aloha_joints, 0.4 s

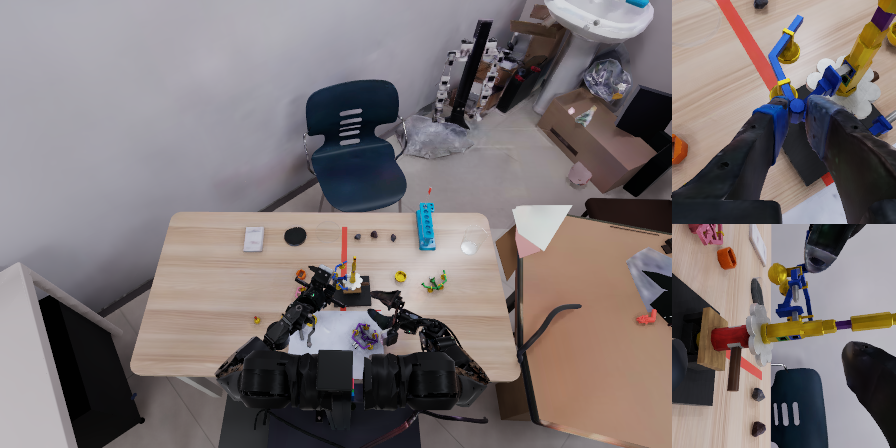R joints 10 34 -42 58 -41 -28 50, 282 -70 128, 49 86 -10, 26 -3 97, 80. L joints -11 -31 42 95 -31 10 21, 348 43 154, 76 -43 -50, -50 -87 -1, 9. Camera -139 9 1249, 53 2 -85, 1 -100 -2
[-0.199, -0.544, 0.734, 1.651, -0.537, 0.174, 0.373, 0.10, 0.170, 0.594, -0.733, 1.013, -0.724, -0.488, 0.868, 0.88]

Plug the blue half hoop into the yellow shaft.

[-0.210, -0.536, 0.744, 1.656, -0.529, 0.177, 0.396, 0.00, 0.170, 0.594, -0.733, 1.013, -0.724, -0.488, 0.868, 0.89]
